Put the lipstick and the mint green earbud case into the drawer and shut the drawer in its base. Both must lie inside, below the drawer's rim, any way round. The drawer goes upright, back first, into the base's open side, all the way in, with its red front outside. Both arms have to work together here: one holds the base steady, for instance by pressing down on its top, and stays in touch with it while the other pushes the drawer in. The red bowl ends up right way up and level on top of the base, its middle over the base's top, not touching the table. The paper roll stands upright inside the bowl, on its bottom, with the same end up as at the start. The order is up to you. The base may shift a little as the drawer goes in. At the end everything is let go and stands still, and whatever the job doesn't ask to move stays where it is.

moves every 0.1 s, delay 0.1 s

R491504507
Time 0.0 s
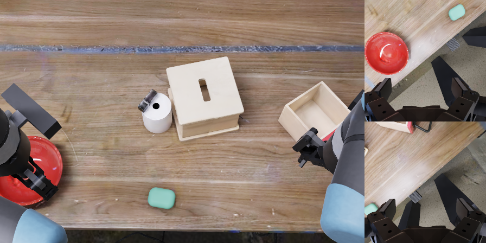C567 R563688307499600499574500433085 L439686308502600502576500435085

R482508514
R464516528500499500492
R453520537500498500492
R443525545500497500487
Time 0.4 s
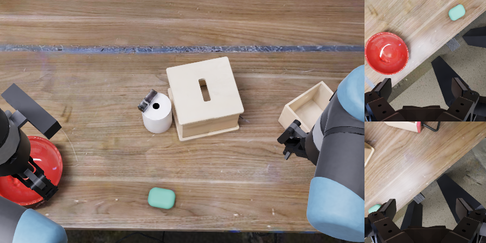C567 R553693315500600499575500434077 L439686308502600502576500435085

R441526546500498500494
R440527546500498500488
R439527546500498500494
R440526546500498500488
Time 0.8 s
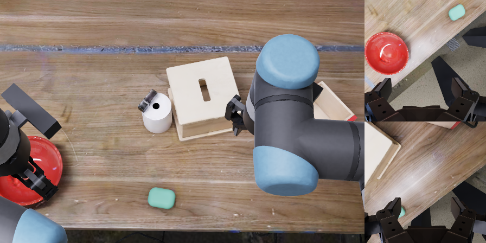C567 R531702331500600500577500436065 L439686308502600502576500435085

R439527547500498500494
R440527546500498500488
R440528546500497500494
R440527546500498500488
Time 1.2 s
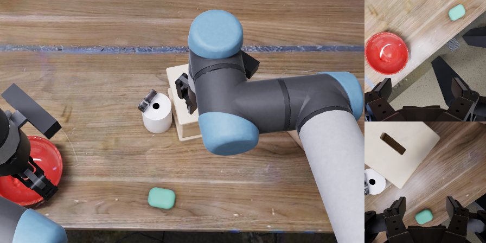C567 R509711348500600500579500438052 L439686308502600502576500435085

R440527546499498500494
R446524541499498500490
R453522536
R467516525500499500494
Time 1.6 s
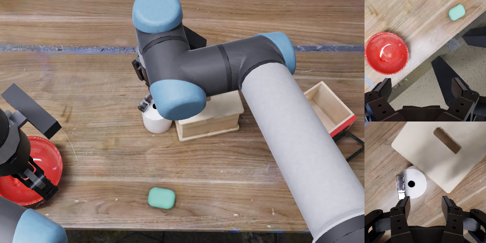C567 R490719363500600500580500440042 L439686308502600502576500435085

R475513518
R488508507
R494505503
R499503499
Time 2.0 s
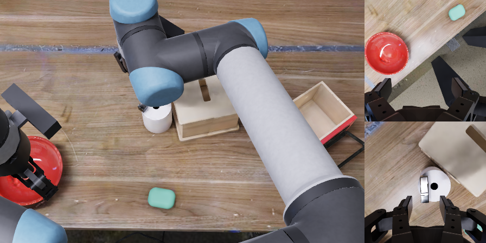C567 R483722368500600500580501441040 L439686308502600502576500435085

R500502499
R500502499
R500502498
R500502498
R500502499
R500502499
R500502499
R500502498
R500502498
R500502498
R499513499499499500500
R498524500499498500500
R498533500
R499534500
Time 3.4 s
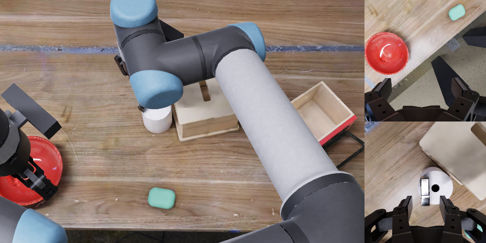C567 R483728369499600500581500442040 L439686308502600502576500435085

R500528499
R500522499
R500513498
R500510498
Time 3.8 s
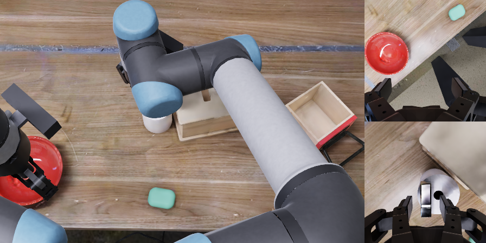C567 R483736369499600500581500442040 L439686308502600502576500435085

R500505499
R500504499
R500502499500499499460
R500502499500499500460
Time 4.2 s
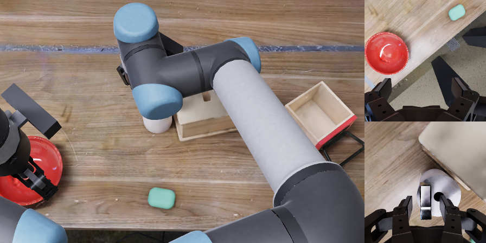C567 R483736369500600500581500442038 L439686308502600502576500435085

R500501499500500500463
R500500499499500500478
R500487499500500500484
R500476499500500500484
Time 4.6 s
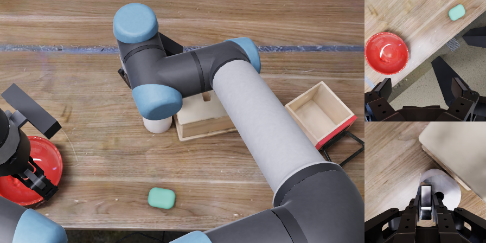C567 R483736368500600499582500442016 L439686308502600502576500435085

R500466499500500500484
R500464500
R500475500
R500487500
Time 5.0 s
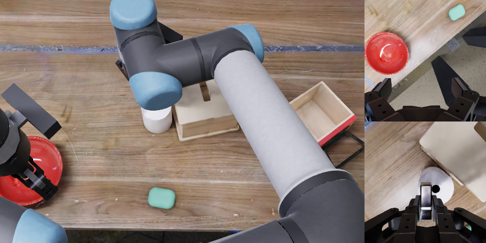C567 R483725368500600499582500442016 L439686308502600502576500435085

R500497500
R500497500
R500497500
R500498500
hold
